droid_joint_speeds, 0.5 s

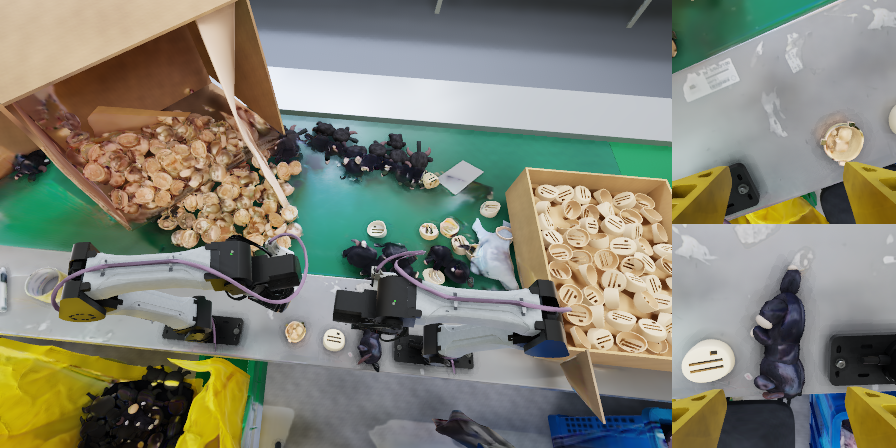R joints 87 66 56 -81 10 88, 35 -140 143, 17 -2 -99, -1 -100 2, 67. L joints -76 67 59 -75 -10 -55, 74 117 152, 19 -7 -98, -34 -94 0, 64. Camera -164 -44 939, 48 3 -88, 9 -100 2

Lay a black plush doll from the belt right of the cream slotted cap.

[0.00, 0.00, 0.00, -0.01, 0.00, 0.00, 0.28, 0.00, 0.00, 0.00, 0.00, 0.00, 0.00, 0.31]
